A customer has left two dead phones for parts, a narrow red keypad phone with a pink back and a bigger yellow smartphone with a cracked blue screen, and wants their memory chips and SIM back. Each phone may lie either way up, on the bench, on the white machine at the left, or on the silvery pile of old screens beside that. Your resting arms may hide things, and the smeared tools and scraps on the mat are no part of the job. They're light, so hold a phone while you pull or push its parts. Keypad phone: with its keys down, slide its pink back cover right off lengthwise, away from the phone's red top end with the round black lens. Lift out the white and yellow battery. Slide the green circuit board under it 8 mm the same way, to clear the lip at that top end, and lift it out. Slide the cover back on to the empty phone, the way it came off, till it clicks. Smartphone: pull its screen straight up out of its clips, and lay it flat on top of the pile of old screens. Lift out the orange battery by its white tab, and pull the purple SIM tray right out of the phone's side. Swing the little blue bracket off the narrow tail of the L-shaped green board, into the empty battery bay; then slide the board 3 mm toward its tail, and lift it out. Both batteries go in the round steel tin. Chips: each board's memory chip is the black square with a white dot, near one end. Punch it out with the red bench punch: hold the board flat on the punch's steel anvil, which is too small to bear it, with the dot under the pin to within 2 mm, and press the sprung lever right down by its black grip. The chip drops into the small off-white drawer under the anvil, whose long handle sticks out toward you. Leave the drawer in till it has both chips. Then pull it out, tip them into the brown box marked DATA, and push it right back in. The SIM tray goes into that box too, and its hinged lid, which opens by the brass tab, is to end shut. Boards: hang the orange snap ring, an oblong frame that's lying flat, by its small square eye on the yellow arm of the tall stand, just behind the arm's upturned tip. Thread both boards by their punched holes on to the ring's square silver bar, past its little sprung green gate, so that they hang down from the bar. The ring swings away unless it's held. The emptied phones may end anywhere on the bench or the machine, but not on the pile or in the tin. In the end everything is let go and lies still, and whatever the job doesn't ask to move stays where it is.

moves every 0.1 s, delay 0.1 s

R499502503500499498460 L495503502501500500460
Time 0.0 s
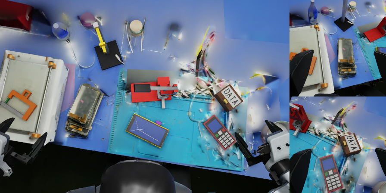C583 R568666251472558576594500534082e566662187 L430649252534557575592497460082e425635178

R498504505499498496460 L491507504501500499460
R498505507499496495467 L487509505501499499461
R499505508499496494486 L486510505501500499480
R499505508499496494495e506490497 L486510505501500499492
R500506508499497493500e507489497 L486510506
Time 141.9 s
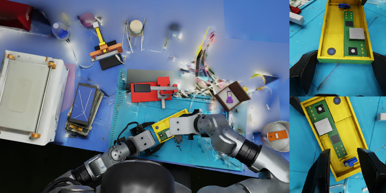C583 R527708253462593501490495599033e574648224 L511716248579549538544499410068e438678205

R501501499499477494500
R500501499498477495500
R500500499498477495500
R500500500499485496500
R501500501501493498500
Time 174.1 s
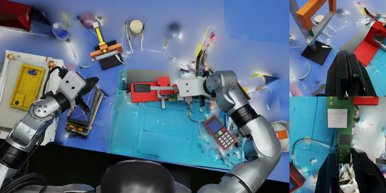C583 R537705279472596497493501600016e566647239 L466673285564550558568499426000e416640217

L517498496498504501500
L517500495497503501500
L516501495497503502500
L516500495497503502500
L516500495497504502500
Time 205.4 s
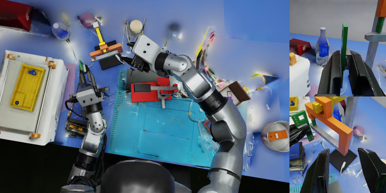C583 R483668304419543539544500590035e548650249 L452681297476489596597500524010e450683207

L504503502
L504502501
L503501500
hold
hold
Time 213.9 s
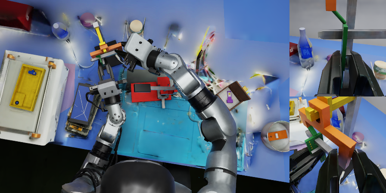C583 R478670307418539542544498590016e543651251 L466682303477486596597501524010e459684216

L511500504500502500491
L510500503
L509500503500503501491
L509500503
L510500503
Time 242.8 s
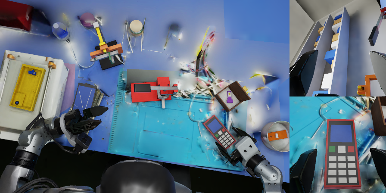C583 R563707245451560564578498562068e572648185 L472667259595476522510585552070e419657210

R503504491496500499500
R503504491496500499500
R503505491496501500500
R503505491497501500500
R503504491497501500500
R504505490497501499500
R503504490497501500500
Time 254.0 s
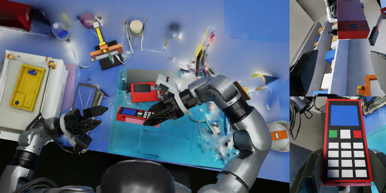C583 R497671255415535460513586549050e560646244 L472667259595476522510585552070e419657210

R491488504504499503490
R491488504503499503490
R492487504503499504490
R494487504503499504490e499490504
R495488504503499503490e500490503
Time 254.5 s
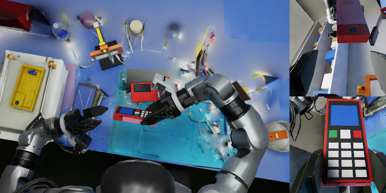C583 R496670256415535460513586549050e559646245 L472667259595476522510585552070e419657210

R496488504503499503490
R495488504503500504490
R495488504504499504490
R495487504504499504490
R496488504504499503490
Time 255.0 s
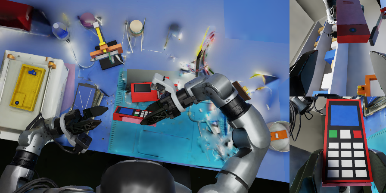C583 R496670256415535460513586549050e559645245 L472667259595476522510585552070e419657210

R496488504504499503490
R496488504504499503490
R496488504504499503490
R496488504504499503490
R497491503502500503490
R498493502501500503490
R499495501
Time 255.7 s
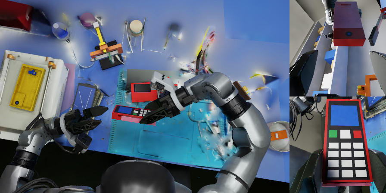C583 R495668256415535460511585551050e559644245 L472667259595476522510585552070e419657210

R499496501
R499497501
R499498501
R499498501
R499498501
R499498501
R499498501
R500498501
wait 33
L508499502498499499500
L515499503496498498500
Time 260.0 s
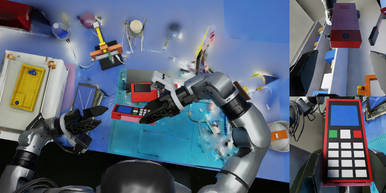C583 R495668257415534460510585551050e559644245 L472667259595476522509585552070e419657210

L518497503496498497500
L516497503497499498500
L513497503
L511497502
L507498501
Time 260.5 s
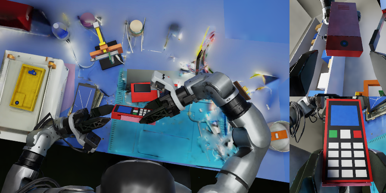C583 R495668257415534460510585551050e559644245 L479666260594476525509587549070e421659210

L507497501
L508497501
L509497502
L509497502
L506497501
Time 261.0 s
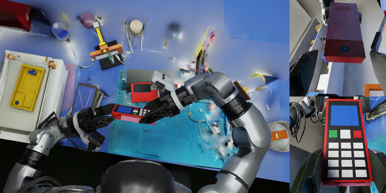C583 R495668257415534460510585551050e559644245 L481666261594476525509587549070e421660210

L504498500
L502499499
hold
hold
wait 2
L501499500500500500465
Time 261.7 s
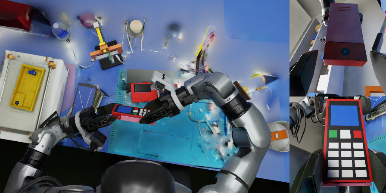C583 R495668257415534460510585551050e559644245 L482665261594476525510587548070e421661211

L500499500500500500465
L500499500499499500477
L500500500500499500485
L500499501500500500485
L499499501500500500485
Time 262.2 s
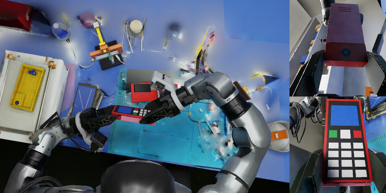C583 R495668256415534460510585551050e559644245 L483665261594476525510587548050e421661210

hold
hold
hold
hold
R499500500500500500519
R499500500500500500519
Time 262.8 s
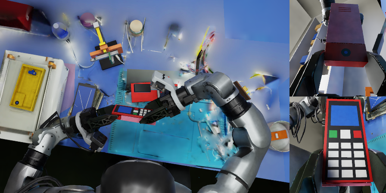C583 R494667257414534461509585552053e559644245 L483665261594476525510587548050e421661211

R500501499499500499514
R501502498
R501502498
R502502498
R502503498
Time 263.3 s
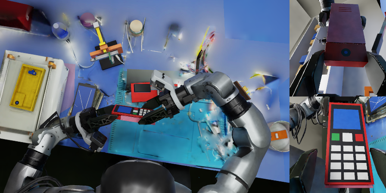C583 R494667257414533461509585552067e559644245 L482665261594476525509588547050e421661211

R502503498
R502503498
R507501501
R512499503
R515500505
R516500505
R516499506
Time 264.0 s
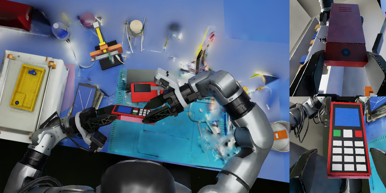C583 R497665258414532460508585552067e560642245 L482665261594476525510587548050e421661210

R515499507
R515500506502501499500 L502506499493500501490
R515500506505502501500 L504512497485500502490
R512501504505502501500 L504512496485500502490
R509502501506501502500 L506513493483501501490
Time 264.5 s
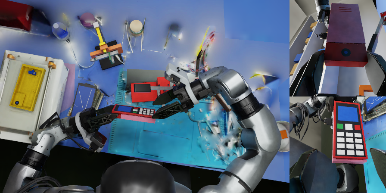C583 R503663261413533463508583555067e563639243 L483668261594481529507592538050e421660210

R508502500508502502500 L506514493481501501490
R508502500507502501500 L506512493484502501490
R507503499508502501500 L506513493483502501490
R507504498509502502500 L506514492481501501490
R507504498507502501500 L505512493484501501490
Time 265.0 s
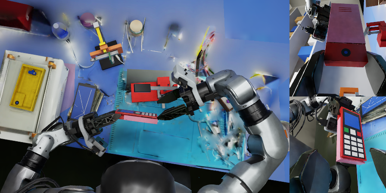C583 R506664261411534468507577563067e566640240 L484672260594490532504598519050e420659210

R507504497508502500500 L506512492483501501490
R508507496509502500500 L507515492481502501490
R508507496507502500500 L506512492483502501490
R506507495508501499500 L506513491482502501490
R508510494509502498500 L505515492481501502490
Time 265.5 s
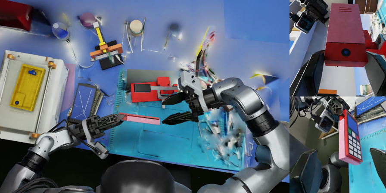C583 R509666260410536475508568573067e571640233 L485678259594502534500600493050e420657210

R508510494508502498500 L506513491483501500490
R508510494508501497500 L506512492484501500490
R508512494509501496500 L506513491483502501490
R509513494508502496500 L506512491483502501490
R508513493508501496500 L505513491483502501490
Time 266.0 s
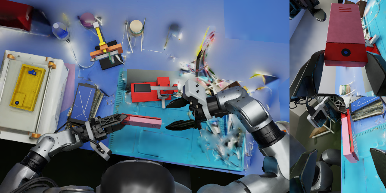C583 R512670257411542482511559580067e575639228 L487683257594513532497595470050e419657211

R508514493508501496500 L505513491482501501490
R509515492508501495500 L505513492483501501490
R509515492508501495500 L505513491482501501490
R509515492508500495500 L506513491483502500490
R509516492508500495500 L506514491482501501490
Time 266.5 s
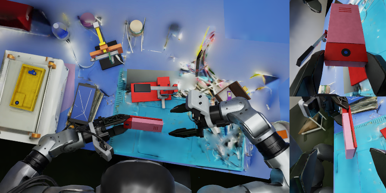C583 R515674253413547488515549586067e577638221 L488688255593522528495586449050e419657212

R509516492508500495500 L505514491482501501490
R509516492508500495500 L506513490482501501490
R509516492508500495500 L507511489483502500490
R509517491508500495500 L507512490482502500490
R509517491508499495500 L507512489482502500490
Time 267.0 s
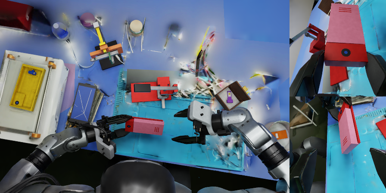C583 R518680250415553494517538591067e578636216 L490694254592532522492571430050e420657214

R508516491508499495500 L506513490482501501490
R508517491509499495500 L506514489482501501490
R509518491508499495500 L507513490482502501490
R509517491508498495500 L507511489483502500490
R509517491507498495500 L506513490482501501490
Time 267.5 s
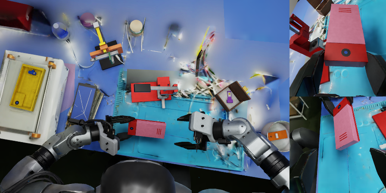C583 R521686248418558501518524595067e579634213 L491699252591539514490552415050e421659215

R510518489507498495500 L506514489481502501490
R509517489506498496500 L507512490483502500490
R510518490507498496500 L506513489482502501490
R510519491508498496500 L506514488480502501490
R509516491506499497500 L506511489483502501490
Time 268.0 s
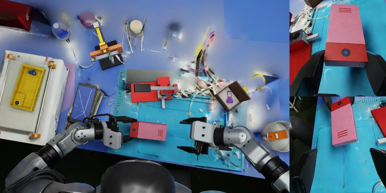C583 R524691245421561506516511598067e579635210 L493705250590544503489529405050e423662218

R507516491507498498500e501509490 L506512489482502501490
R507518492507498498500e501512489 L506513488481502501490
R506515494507498498500 L506511490484502500490
R502512496504499497500 L504513491489502500490
R497512495 L504514492493502500490
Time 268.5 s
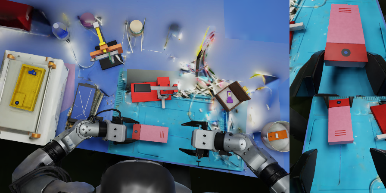C583 R525695244421561511513499599067e579638207 L494710248589546494490507401050e425665220

R494513494499500498500 L504516492494502500490
R495512492 L503512493495503500490
R494512492 L503506494497503499490
R491513493497500499500 L503501494499503498490
R492512492497500499500 L504498494500503498490
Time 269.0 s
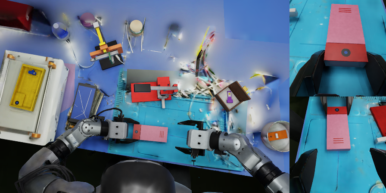C583 R521698246421560512513497599067e579642207 L494715248588547492491500400050e427667220

R493513492497500498500 L504498494500503498490
R493512492497500497500 L504498493500503498490
R491512492497500498500 L504498493500503498490
R492512492497500498500 L504498494500503498490
R492512492497500498500 L504498494500503499490
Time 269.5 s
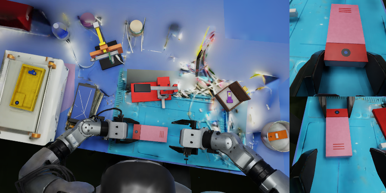C583 R517700246421560513514497599067e578647208 L494715248588547492491501400050e427667220

R493511492497499498500 L504498494500503499490
R494510491497499498500 L504498494500503499490
R495509492497500499500 L504498494500503498490
R495509492 L504499494500503498490
R495509492 L503499495500503499490
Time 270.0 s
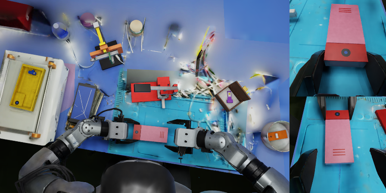C583 R514702246421560512513497599067e577650209 L494715247588547492490501400050e427667220

R496509492498499498500 L502500495
R497509492498499498500 L502499495
R497508493498500498500 L502499496
R498508492497500498500 L502499496
R498508492497500498500 L502499497
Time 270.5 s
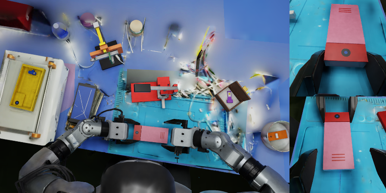C583 R512704246422561512514497599067e576652210 L494715247588546491490500401050e427667220

R497507492 L502499496
R496507492 L502500496
R496507492 L502500496
R497507492 L502500496
R497507492 L502499496
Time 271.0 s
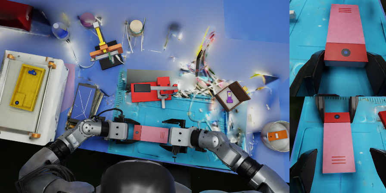C583 R511705247422561512514498599067e575654210 L494715247588546491490500401050e427667220

R497507492 L502499496
R496507492 L502499497
R498507492 L502499497
R499506492 L502499497
R500505492 L502499497
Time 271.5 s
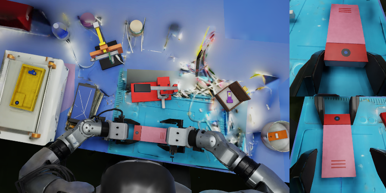C583 R509705247422561512513498599067e574655211 L494715247588547491489500401050e427667220

R500505493 L502499497
R500505492 L502499498
R500505492 L501499499
R501505492
R501505492
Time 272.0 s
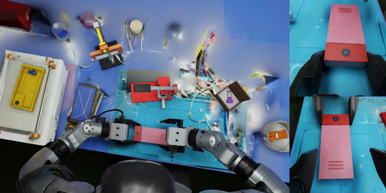C583 R509705247422561512513498599067e574655211 L495715246588546490488500401050e427667220

R501505492
R501505492
R500505492
R500504493
R500502496
R500502496
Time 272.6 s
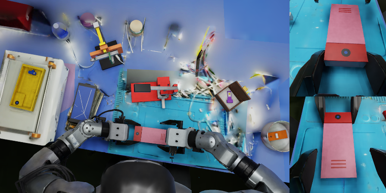C583 R509706245422562511513499599067e574655211 L495715246588546490488500401050e427667220

R500501496
R500501496
R500501496
R500502497
R500502497
R500501497
R500501498
R500501498
R500501498
R500501498
R500501498
R500501498
R502501498500499500500 L502500500500499499490
R503502498 L504500500500498499490
R504502498500497500500 L504500500500497499490
R505502499 L504501499
R505502499 L504500498500498500490
R505501500499498499500 L505500498500498500490
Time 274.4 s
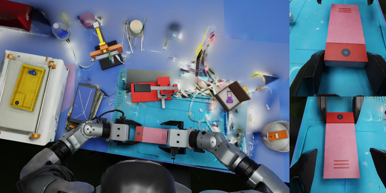C583 R511707245422561509511499599067e575655211 L496715246589545492490501400050e428668220

R505501500500497500500 L504500498500497500490
R505501500 L504501498
R505501501500498500500 L505500498500498500490
R504501500 L505500498
R505502500500498499500 L504501497499498500490
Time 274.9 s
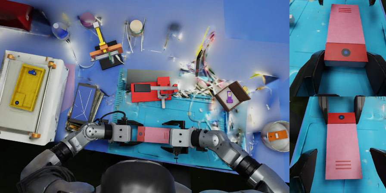C583 R512707245421561506508499600067e575654211 L498715246589545495494501400050e428668219

R505501501500497499500 L503502497
R506501501500497499500 L503502498500498500490
R506501501 L504501498
R505501500 L503502498
R503501501 L502502498
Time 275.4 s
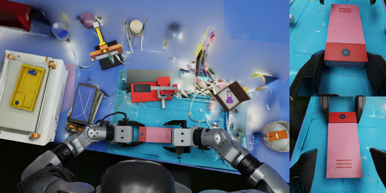C583 R513707245421561504505500600067e575654211 L499715246589545497496501400050e428669219

R502501500 L501504498
R502501500 L500505498
L500504498
L499506498
L499506498
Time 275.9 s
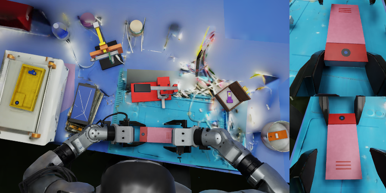C583 R514707245421561504505499600067e575654211 L500716246590544497496502400050e429670219

R500500500 L500500500500500500490
L500500500
hold
hold
hold
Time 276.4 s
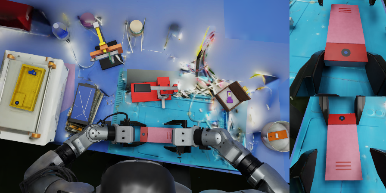C583 R514707245421562504505500600067e575654211 L500716246590543497496502400050e429670219

R499502500
R499505500
R499507500
R499507500500501500500
R499506500
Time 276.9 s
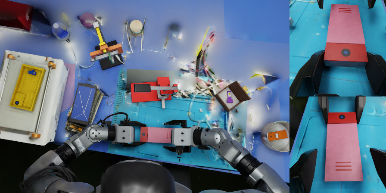C583 R514709245422562504505500600067e574655211 L500716246590543497496502400050e429670219

R499506500
R499506499500501499500
R499505499
R499504499
R498504499
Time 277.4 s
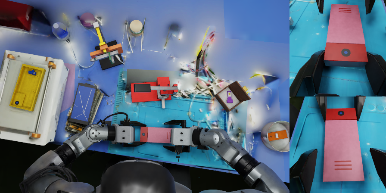C583 R513711245422563505506499600067e574656211 L500716246590544497496502400050e429670219

R499505499
R500506499
R499505499
R499505499
R499506499
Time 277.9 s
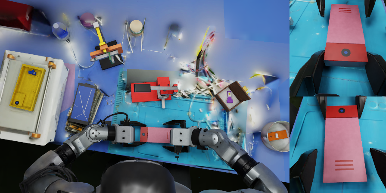C583 R513712245422563505506499600067e573657211 L500716246590544497496502400050e429670219

R499505500
R499503500
R499502499
R499501499
R499501499
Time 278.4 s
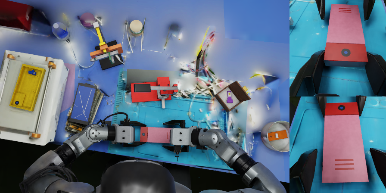C583 R513714245422563506506499600067e573658211 L500716246590544497496502400050e429670219

R498501499
R498500499
R499500499
R499501499
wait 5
R499500499500500500467
R500500500500500500467
R500499500500500500479
R499499500500500500485
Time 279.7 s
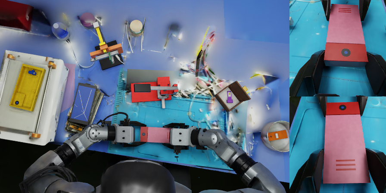C583 R513714245422563505506499600050e573658211 L500716246590544497496502400050e429670219

R499499500500500500485
R500499500500500500485
hold
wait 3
R504500500
R508500500
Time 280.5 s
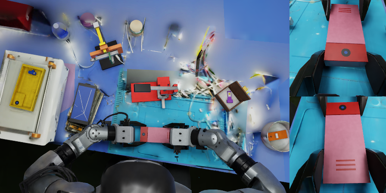C583 R513714245422563505506499600050e573658211 L500716246590544497496502400050e429670219

R513500500
R518500500
R522501500
R521503500 L497503501
R517501500
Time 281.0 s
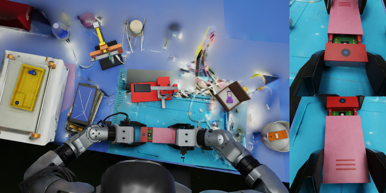C583 R519713244422562505505498600050e574656210 L500716246590544497496502400050e429670218

R517501500
R519501500
R518501500
R518501500
R518501500
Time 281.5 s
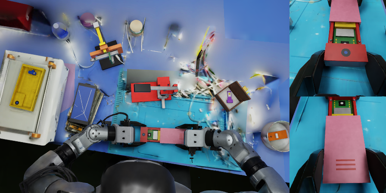C583 R524713244422562505505498600050e575654209 L500716246590543497495502400050e429670219

R517500500
R516500500
R514500500
R513501500
R512501500
